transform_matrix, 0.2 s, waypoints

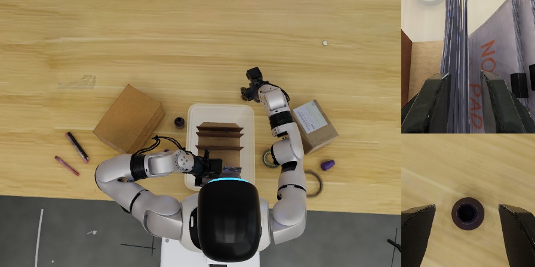R 446 -87 77, 54 24 -81, 41 -91 -1, 45. L 155 12 113, 2 -66 -75, -100 4 -6, 19. Camera -42 50 1091, 30 2 -95, 3 -100 -1
right matrix: 0.739 0.410 0.535 0.446 0.328 -0.912 0.245 -0.087 0.589 -0.005 -0.808 0.077; gripper: 0.045
left matrix: -0.070 -0.997 0.023 0.155 -0.750 0.038 -0.660 0.012 0.657 -0.064 -0.751 0.113; gripper: 0.019

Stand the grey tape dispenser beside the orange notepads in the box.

right matrix: 0.739 0.410 0.534 0.445 0.328 -0.912 0.247 -0.087 0.588 -0.007 -0.808 0.077; gripper: 0.046
left matrix: -0.069 -0.997 -0.044 0.145 -0.747 0.081 -0.660 0.013 0.661 -0.013 -0.750 0.118
